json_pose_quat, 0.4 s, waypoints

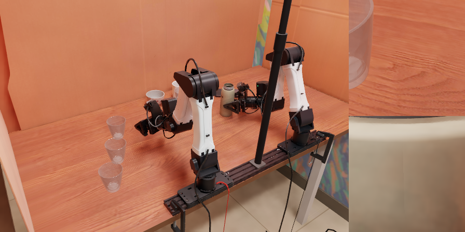R 376 -173 72, 75 65 -15, 66 -76 -1, 91. L 405 276 86, 88 31 -37, 32 -95 -2, 91. Camera -588 741 782, 73 -45 -52, -53 -85 0
{"right": {"position": [0.376, -0.173, 0.072], "rotation": [0.233, -0.712, -0.261, -0.609], "gripper": 0.091}, "left": {"position": [0.405, 0.276, 0.086], "rotation": [0.100, -0.817, -0.131, -0.552], "gripper": 0.091}}

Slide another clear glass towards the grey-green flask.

{"right": {"position": [0.376, -0.173, 0.073]}, "left": {"position": [0.406, 0.311, 0.089], "rotation": [0.146, -0.801, -0.205, -0.543]}}
